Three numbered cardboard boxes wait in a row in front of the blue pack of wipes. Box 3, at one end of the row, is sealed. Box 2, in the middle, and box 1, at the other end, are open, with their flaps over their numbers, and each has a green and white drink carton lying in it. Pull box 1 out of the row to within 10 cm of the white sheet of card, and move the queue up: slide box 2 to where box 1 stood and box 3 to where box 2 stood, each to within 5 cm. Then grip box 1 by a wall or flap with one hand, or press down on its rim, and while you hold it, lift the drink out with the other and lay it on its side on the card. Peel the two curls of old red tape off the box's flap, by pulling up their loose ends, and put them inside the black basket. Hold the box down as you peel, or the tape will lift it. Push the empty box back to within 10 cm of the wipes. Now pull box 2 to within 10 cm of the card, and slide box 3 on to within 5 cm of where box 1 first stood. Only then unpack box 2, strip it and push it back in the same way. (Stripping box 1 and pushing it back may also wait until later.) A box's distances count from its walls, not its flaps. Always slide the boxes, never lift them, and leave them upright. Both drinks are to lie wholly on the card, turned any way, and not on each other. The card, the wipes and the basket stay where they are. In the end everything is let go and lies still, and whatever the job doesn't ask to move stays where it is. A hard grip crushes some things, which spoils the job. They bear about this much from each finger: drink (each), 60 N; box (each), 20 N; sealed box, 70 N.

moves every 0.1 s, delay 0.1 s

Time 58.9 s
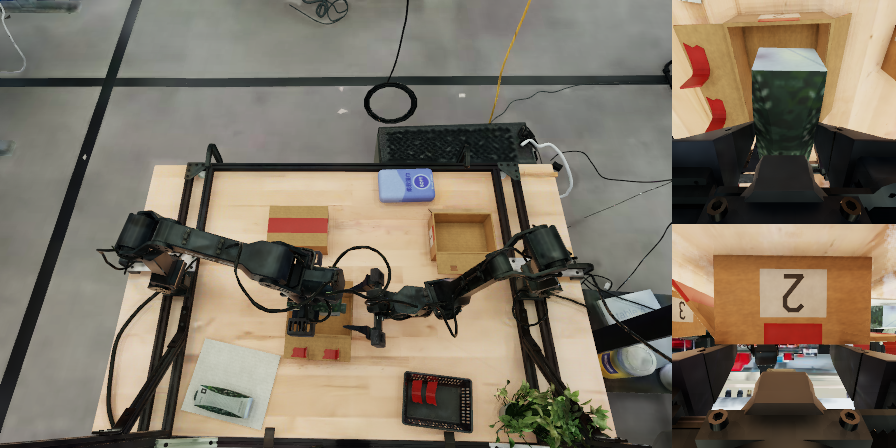C565 R495750303407536502498501400079 L481730302523597498507500600052

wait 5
L486500491
L471501482499502501490
L458503474499503501490
L452503470500504500490
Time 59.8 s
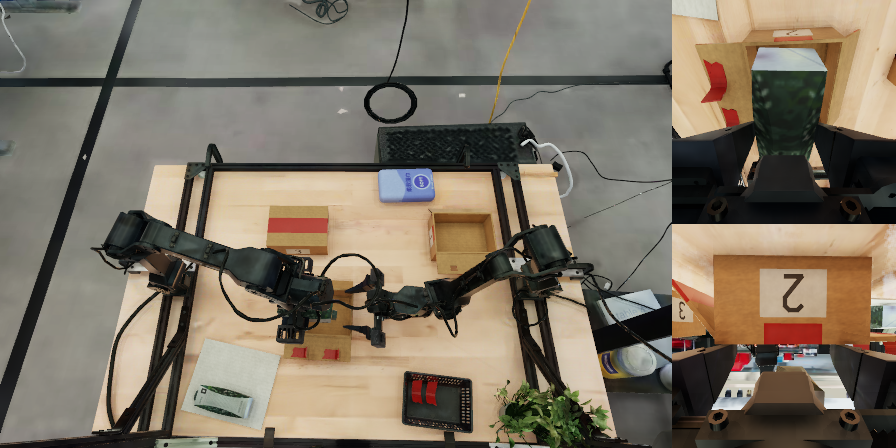C565 R495750303407536502498501400079 L471730296523597497510501600052

L448504467500504500490
L448503468500504501490
L449503469500504501490
L449503468500504501490
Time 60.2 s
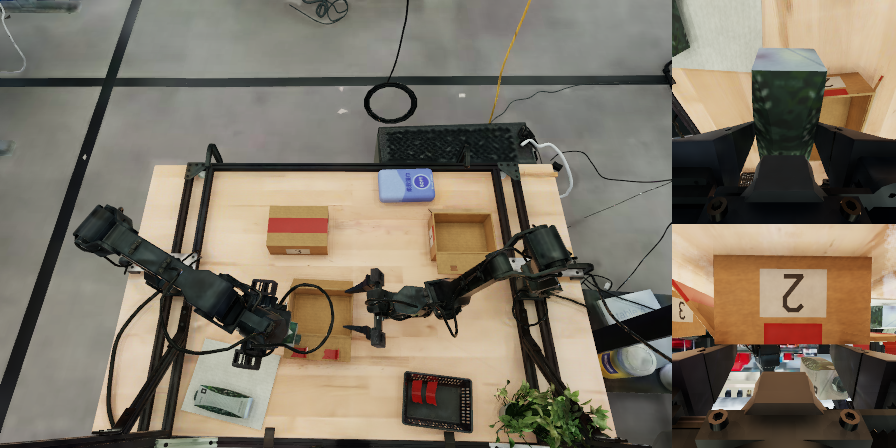C565 R495750303407536502498501400079 L451731283522597496515500599052

L450508468499504501490
L451512470499503501490
L465525479500502500490
L479536486
